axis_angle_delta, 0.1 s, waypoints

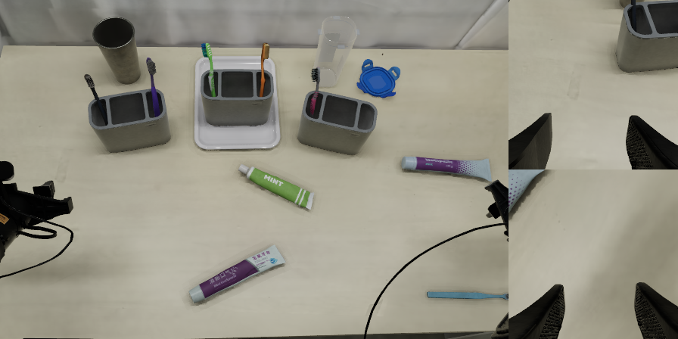R 264 -505 119, 24 -12 -96, -81 -57 -13, 50. L 269 332 196, 72 8 -69, 11 -99 0, 50. Camera 0 -8 879, 43 -3 -90, 2 -100 5

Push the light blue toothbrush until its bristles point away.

right position: -7.4 -3.0 -2.0; rotation: 0.37 0.50 -0.78 17.1; gripper: 5.0
left position: 0.0 0.0 -0.2; rotation: 0.16 0.98 0.08 0.7; gripper: 5.0
